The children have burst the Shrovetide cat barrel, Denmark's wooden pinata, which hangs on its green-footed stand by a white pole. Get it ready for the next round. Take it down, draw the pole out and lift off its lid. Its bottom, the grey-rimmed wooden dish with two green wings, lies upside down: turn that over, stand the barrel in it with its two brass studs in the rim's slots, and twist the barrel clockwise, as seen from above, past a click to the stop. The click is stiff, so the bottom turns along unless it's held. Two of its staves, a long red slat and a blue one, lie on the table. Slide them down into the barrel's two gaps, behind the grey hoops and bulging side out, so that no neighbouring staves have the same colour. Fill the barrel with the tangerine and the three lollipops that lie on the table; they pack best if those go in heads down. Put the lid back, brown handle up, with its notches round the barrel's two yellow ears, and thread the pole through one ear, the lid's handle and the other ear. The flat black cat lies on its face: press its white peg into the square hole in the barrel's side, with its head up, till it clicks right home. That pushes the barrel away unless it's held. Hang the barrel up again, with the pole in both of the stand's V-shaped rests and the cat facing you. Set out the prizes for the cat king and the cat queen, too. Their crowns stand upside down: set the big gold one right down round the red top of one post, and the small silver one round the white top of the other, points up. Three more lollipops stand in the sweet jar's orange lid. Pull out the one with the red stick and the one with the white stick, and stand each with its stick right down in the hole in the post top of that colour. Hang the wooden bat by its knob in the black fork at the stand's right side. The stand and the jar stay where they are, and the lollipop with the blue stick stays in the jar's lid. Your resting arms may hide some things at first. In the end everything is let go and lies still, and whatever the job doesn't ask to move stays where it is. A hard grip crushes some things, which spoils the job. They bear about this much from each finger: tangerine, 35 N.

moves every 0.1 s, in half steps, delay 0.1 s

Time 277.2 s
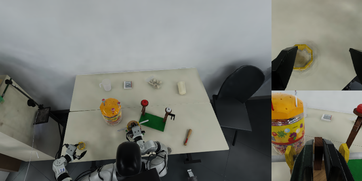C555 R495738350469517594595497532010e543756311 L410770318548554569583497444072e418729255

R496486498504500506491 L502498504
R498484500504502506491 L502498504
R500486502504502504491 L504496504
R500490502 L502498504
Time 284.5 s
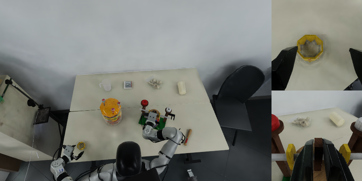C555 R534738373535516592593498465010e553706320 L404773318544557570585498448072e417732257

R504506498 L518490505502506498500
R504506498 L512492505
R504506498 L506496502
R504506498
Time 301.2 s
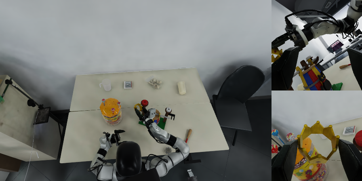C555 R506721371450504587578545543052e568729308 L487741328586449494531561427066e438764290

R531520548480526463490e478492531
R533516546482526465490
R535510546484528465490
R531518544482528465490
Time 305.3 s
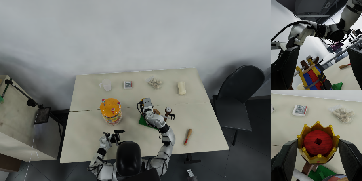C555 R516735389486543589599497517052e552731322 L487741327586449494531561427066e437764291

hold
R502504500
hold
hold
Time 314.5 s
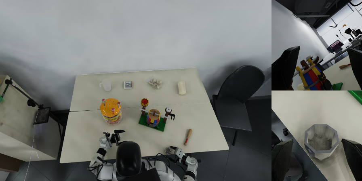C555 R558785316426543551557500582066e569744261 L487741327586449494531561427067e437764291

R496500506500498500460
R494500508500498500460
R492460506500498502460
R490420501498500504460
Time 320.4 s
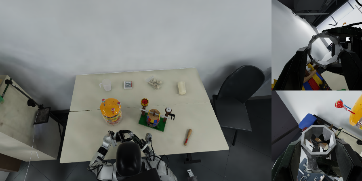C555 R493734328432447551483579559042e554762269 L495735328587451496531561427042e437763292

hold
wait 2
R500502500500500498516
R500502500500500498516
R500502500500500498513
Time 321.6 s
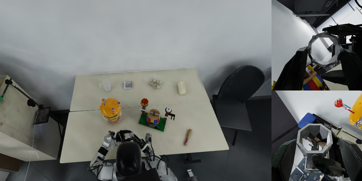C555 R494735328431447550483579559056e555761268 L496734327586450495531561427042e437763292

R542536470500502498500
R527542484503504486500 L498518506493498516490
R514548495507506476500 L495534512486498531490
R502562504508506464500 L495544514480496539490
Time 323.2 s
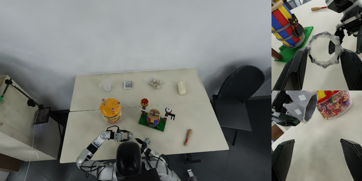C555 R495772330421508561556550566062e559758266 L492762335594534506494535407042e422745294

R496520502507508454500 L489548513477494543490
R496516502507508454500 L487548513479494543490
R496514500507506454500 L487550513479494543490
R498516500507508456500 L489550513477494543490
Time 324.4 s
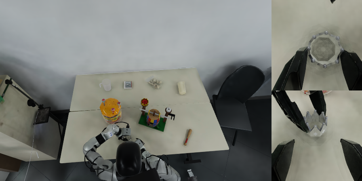C555 R494778331444543571578500562062e558761275 L487784339557582492489498401042e430740310

Re509494511 L501508510
L503506510
R498504496 L506506508
L508508508
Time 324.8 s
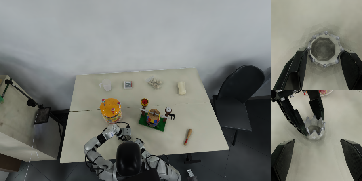C555 R494777331444543571578499562062e559760276 L487787339555583491489497401042e431741310

L506510508
L506506508
L504502508
L504502506
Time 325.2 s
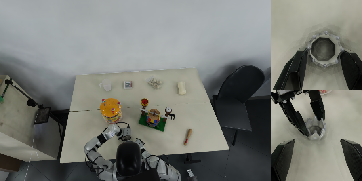C555 R494778331444543571578499562062e559760276 L487788339556583491488497401042e432742310

L504502506
L504502506
L504502506
L502502504
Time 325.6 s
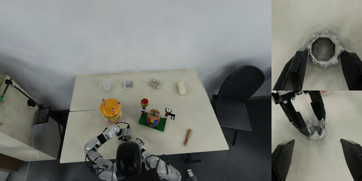C555 R494778331444543571578499562062e559760276 L487788339556583491488498401042e432742310

L502502502
L502502504
L502502504
L502502504
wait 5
L500502502500498500516
L502502502500498500516
L502502502500498500513
L504492502
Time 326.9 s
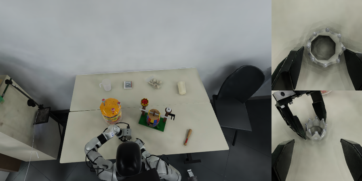C555 R494778331444543571578499562062e559760276 L487789339555583491490497401056e432742310

L502492504
L502494504
L502494502
L488470503
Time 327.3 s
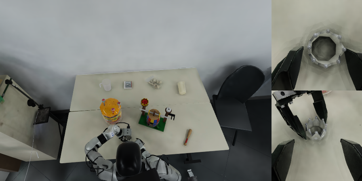C555 R494778331444543571578499562062e559760276 L487789340555583492490497401056e431741310

L474444502
L468438500
L473434490498490494500
L477430483499482490500
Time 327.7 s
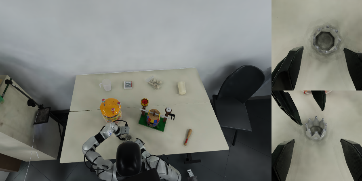C555 R494778331444543571578499562062e559760276 L483779341556583494491499400056e428737309

L485444483499484490500
Re509494511 L491446475499478488500
Re509494513 L492440469501468484500
L492454473501474488500
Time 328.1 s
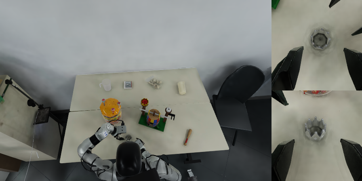C555 R494778331444543571578498562062e559760277 L480768338562578504505501400056e423733304

R485516513 L494452472499476486500
R474532531 L488444471501470484500
R467542542500502500500 L468444464499466482500
R469546544 L460450462501468482500
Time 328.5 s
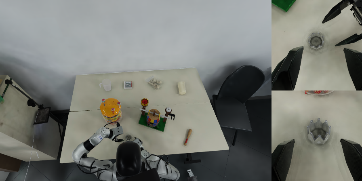C555 R490782335444543570579501562062e556762280 L477759333567573516523500403056e418728294

R474538537 L446462469503476484500
R480530533 L441468475507484486500
R489516523 L460464492513494489500e493528446
R495506514 L445460513524492493500
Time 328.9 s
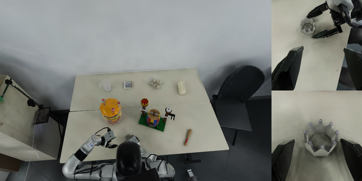C555 R486788340444544570579502561062e551765284 L468756326571566524536494407056e414725277

R500500508 L426490498510492503500
R500496506 L416510489502490502500
R500494506 L438506496504494504500
R500494506 L448506497502496504500
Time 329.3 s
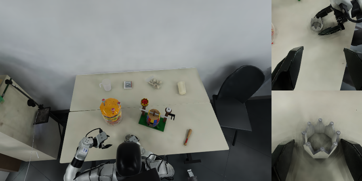C555 R486788340445545570579501561062e550765284 L457755325571564530540499408056e415734270

R500494506 L454508491
R500496504 L454512491498496500500
L462510492
L468510492498496500500
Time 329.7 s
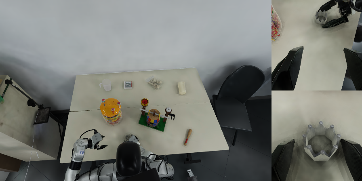C555 R485788340444544571579501562062e550765285 L450756324570564531540500408056e415736267

L474510492
L476510493e501486486
L478510493e499482486
L480508493
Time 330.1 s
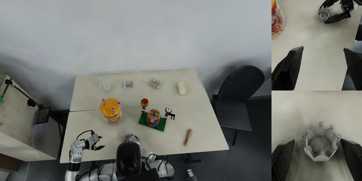C555 R485788340444544571579501562062e550765285 L446757323570564532542500409056e416736265

L484502495498500498500
L488506495
L492508494
L496508494494498500500e498486494
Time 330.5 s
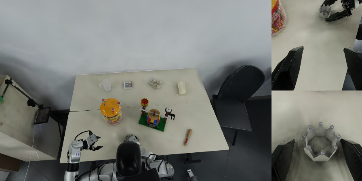C555 R485788340444543571579500562062e550765285 L444756324570563533542501409056e416735264

L496508494494498500500e498486494
L498504496
hold
L500504498
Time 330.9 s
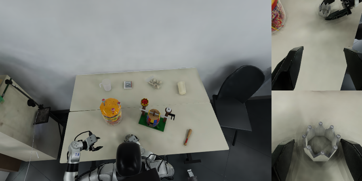C555 R485788340444543571579500562062e550765285 L444757323570564532542500409056e416734263

L500504498
hold
hold
hold
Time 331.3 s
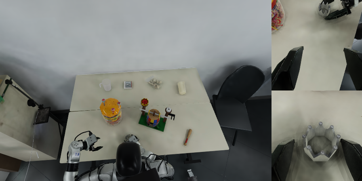C555 R485788340444543571579500562062e550765285 L444757323570564532542499409056e416733263

hold
R500500500500500500460
R500500500500500500460
R500500500500500500460
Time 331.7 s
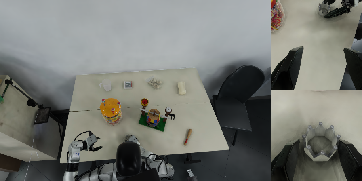C555 R485788340444543571579500562042e550765285 L444758323570564532542499409056e416733263

R500500500500500500460
R500500500500500500460
R500500500500500500460
R504458500
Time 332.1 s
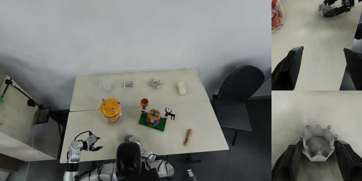C555 R485788340444543571579500562042e550765286 L444758323570564532542499409056e416733263

R506416502
R528394506
R550402509496500500490
R569410514496502500490
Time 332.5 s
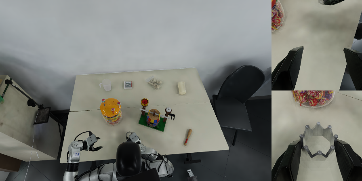C555 R490772343446543572580499560042e552763290 L444758323570564532542499409056e416733263

R575410516
R581412517498502502490
R579410519
R577410519496502504490
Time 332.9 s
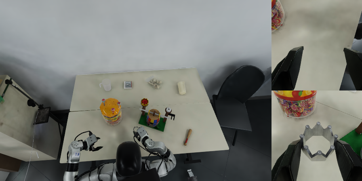C555 R504756347448543574581497559042e559755296 L444758323570564532542499409056e416733263

R579410523496504504490
R577408523496504508490e579384479
R577406525497504510490e577366450
R576404529499508510490
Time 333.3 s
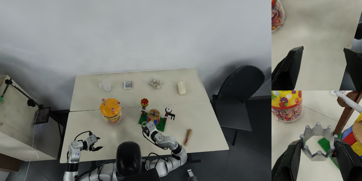C555 R519744351452548573582496557042e570739296 L444758323570564532542499409056e416733263

R570398532503508514490
R572408536505512512490
R576424537504516508490
R578444541504524504490
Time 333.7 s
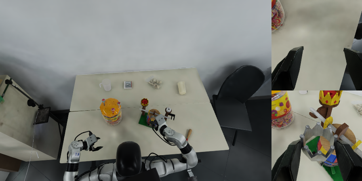C555 R530731356453545575585501553042e576724291 L444758323570564532542499409056e416733263

R582456545504530502490
R577474547502534502490
R577486549502538502490
R569496548504540502490
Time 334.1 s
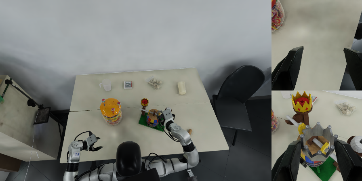C555 R543728363467546582593500537042e576721291 L444758323570564532542499409056e416733263

R562498544504538502490
R552498535504532500490
R535492522504520502490e497514518
R529490518504518502490e495520520
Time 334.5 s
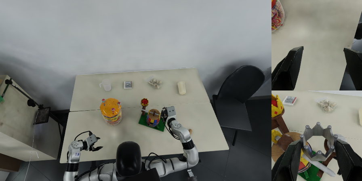C555 R550729370482545587598500521042e575721293 L444758323570564532542499409056e416733263

R529492516504518500490
R535496516502518498490
R529496514502514500490
R525488514504514502490
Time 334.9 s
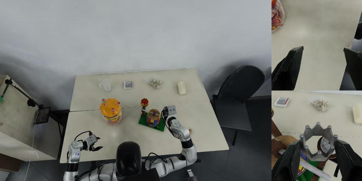C555 R553731372488546588599499513042e574724296 L444758323570564532542499409056e416733263

R523488513504514502490e495514516
R523488513504514502490e493518520
R523492511504512500490
R524486505504510498490
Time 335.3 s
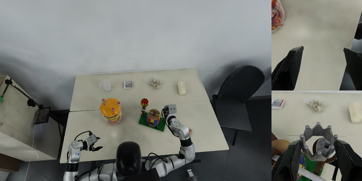C555 R555732374493546589600500508042e574726298 L444758323570564532542499409056e416733263

R516482503504506500490
R512482501504504502490
R512484501
R510484501
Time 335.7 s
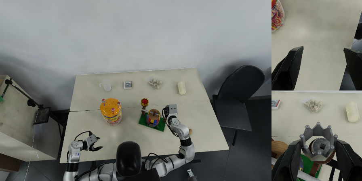C555 R556732374495546589600499506042e573726298 L444758323570564532542499409056e416733263

R510482501504504500490
R508486500
R504492500
R502496500
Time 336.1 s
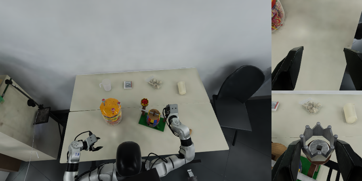C555 R557730374496544590600499505042e573726298 L444758323570564532542499409056e416733263

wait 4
R500504502
R500508502500500502490
R502512504
R502514504
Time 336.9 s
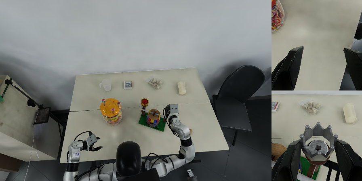C555 R558731375496545589600500504042e573726298 L444758323570564532542499409056e416733263

R502508504e496518506
R502504502e496516506
R500510500502498500490
R502514500
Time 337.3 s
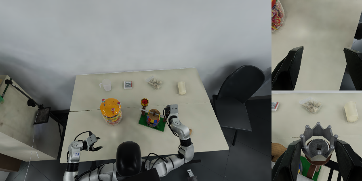C555 R558733375496544589600501504042e573729299 L444758323570564532542499409056e416733263

R498512502
R496506502502492498490
R496512502502484500490
R500510500502488498490
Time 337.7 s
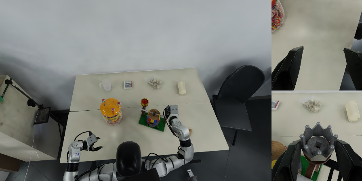C555 R558735375492544589600502509042e573730298 L444758323570564532542499409056e416733263

R500510500502486498490
R498510500500482498490
R498508500500486500490
R500506500500494500490
